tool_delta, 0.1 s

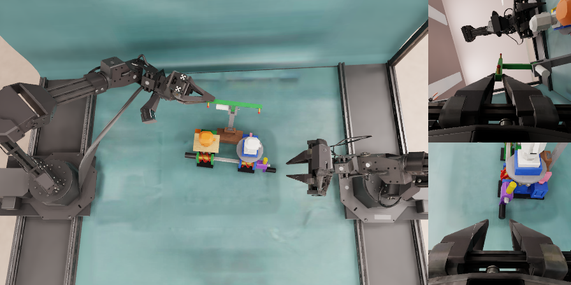R 206 956 199, -80 60 6, 8 1 100, 31. L -23 787 346, 92 6 -38, 3 98 22, 9. Camera 1039, -1 96 28, 100 1 0

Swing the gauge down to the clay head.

L519500504493500522491
